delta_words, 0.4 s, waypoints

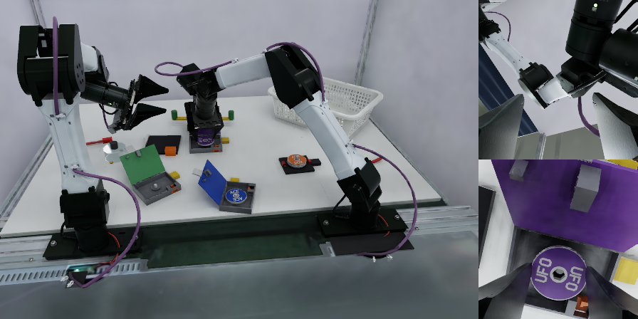R -110 572 983, -16 82 55, 96 -1 29, 55. L -204 401 861, 88 42 20, -3 -37 93, 72. Camera 607, 0 56 83, 100 0 0

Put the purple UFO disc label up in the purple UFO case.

R right 1 down 8 tipnear 1 tipright 1 close 40 L right 0 open 1
